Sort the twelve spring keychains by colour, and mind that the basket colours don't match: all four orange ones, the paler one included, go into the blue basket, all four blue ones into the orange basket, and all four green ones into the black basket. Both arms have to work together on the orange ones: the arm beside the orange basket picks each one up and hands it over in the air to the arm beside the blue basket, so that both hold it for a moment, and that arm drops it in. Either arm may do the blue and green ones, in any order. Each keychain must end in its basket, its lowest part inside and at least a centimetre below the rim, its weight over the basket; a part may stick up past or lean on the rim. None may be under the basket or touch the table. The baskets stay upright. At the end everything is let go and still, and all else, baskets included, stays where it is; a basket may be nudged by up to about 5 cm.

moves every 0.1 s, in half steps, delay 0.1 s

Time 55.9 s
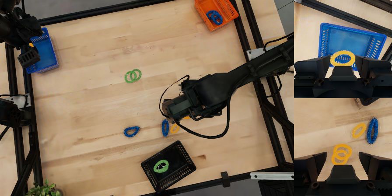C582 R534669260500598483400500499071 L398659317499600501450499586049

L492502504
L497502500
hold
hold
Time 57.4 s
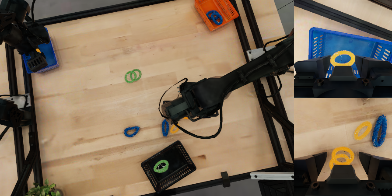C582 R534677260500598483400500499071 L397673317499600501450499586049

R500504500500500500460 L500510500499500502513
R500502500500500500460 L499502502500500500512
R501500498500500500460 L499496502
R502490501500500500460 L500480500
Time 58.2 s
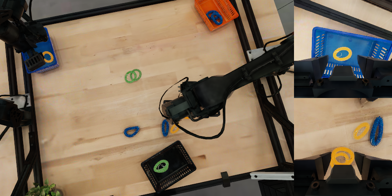C582 R534671260501599483400500499050 L397666317498600500450499587061

R502432501 L500444500
R502458501 L498468499
R502486501 L499488502
hold
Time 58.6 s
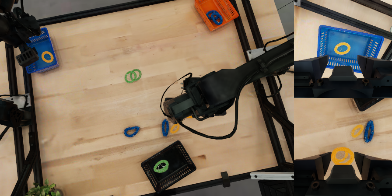C582 R534662260500598483400500499050 L397659317498600500450499587061

hold
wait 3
R482496509496498505490 L519500495504500495500
R465494521494494511490 L537500486505500491500
R446490528489488520490 L555500480510502482500
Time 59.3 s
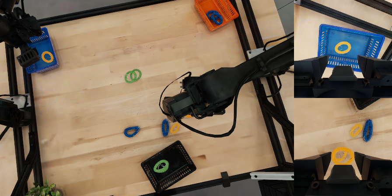C582 R531662262498598481400497498050 L401659316501600502450499587061

R439490530485484524490 L563500477510504475500
R438490535484484526490 L567500475513504472500
R438488535484484529490 L567498475513504472500
R437488536484484529490 L567500475514504470500
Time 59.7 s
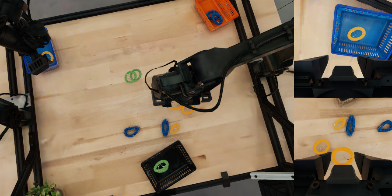C582 R519660269484594469403479489050 L413659311519598510452500587061

R437488533484482529490 L564500475513504472500
R437488533486482527490 L564498475513504472500
R438490535486484527490 L566496476513504472500
R438488535484484526490 L566498476513504472500
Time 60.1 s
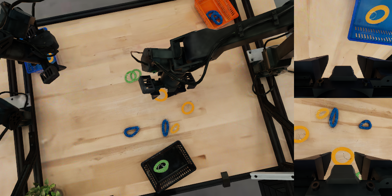C582 R506658275471585457410460481050 L427659307538591519454501589061

R439486533484482526490 L564498475513504472500
R439488533486482527490 L564498475514504470500
R438488532484482529490 L567496475514504470500
R437488533484482529490 L566496473513504472505
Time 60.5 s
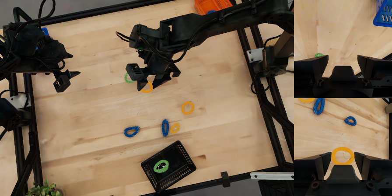C582 R494657282462573443422442477050 L440659302556579525457502590061

R438484535484484529490 L564496475514504473505
R438486535486484527490 L564496475514504473500
R439488533484482526490 L563494477514502470500
R446492525485482524490 L563498474513504472500
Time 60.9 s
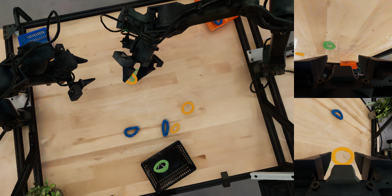C582 R481655289457559431437426477050 L453658297570564531459501591066

R451494522487486523490 L564496475513504472500
R463498514493492515490 L565494481513504472500
R472502506496496507490 L564494485513502472500
R486502501 L560492500512502476500
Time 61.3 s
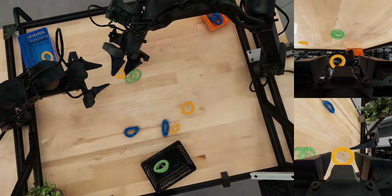C582 R473655293456549425447418478050 L466658293582546534461500592066

R494500498 L554492510509502479500
L541492513504502488500
L531494510
L519496505
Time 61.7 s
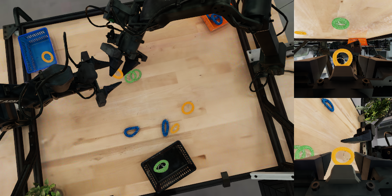C582 R473655293456549425447418478050 L475656295586537536461500592066

L510500503
L504502501501500498460
L502500501501500498460
L500500500502500501460
